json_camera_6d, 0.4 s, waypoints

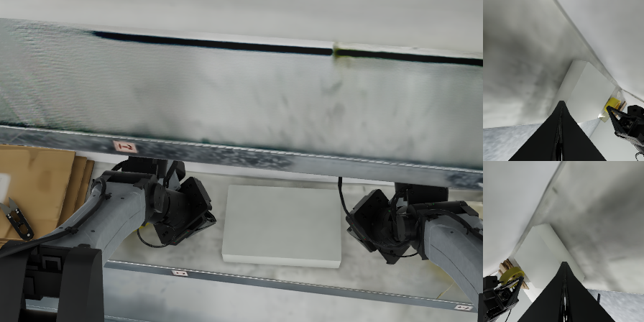R 190 112 915, -35 14 93, 63 77 12, 0. L -56 98 935, 52 23 82, 73 -62 -29, 0. Camera 899, -5 -52 -85
{"right": {"position": [0.190, 0.112, 0.915], "rotation": [0.697, -0.623, 0.356, 0.626, 0.770, 0.121], "gripper": 0.000}, "left": {"position": [-0.056, 0.098, 0.935], "rotation": [-0.438, -0.753, 0.491, 0.732, -0.616, -0.291], "gripper": 0.000}}

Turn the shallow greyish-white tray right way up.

{"right": {"position": [0.187, 0.127, 0.932], "rotation": [0.694, -0.618, 0.370, 0.632, 0.769, 0.098], "gripper": 0.000}, "left": {"position": [-0.049, 0.115, 0.951], "rotation": [-0.436, -0.737, 0.516, 0.734, -0.623, -0.269], "gripper": 0.000}}
